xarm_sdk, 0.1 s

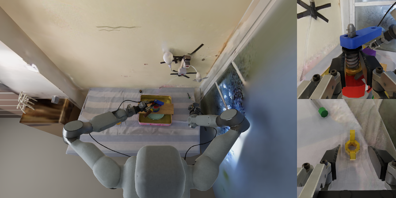R 571 -385 14, 66 -25 -71, -36 -93 0, 43. L 519 -15 213, 42 -89 -17, -90 -43 0, 20. Camera 36 25 1293, 43 1 -90, 0 -100 -1
right.set_servo_cartesian([571.1, -384.9, 14.3, -179.9, -45.0, -21.2])
right.set_gripper_position(367)
left.set_servo_cartesian([519.5, -15.2, 212.8, 179.8, -80.0, -64.5])
left.set_gripper_position(166)

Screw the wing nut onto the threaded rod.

right.set_servo_cartesian([575.0, -385.0, 12.3, -180.0, -45.1, -21.0])
right.set_gripper_position(375)
left.set_servo_cartesian([519.4, -15.2, 212.8, 179.9, -80.0, -64.7])
left.set_gripper_position(38)
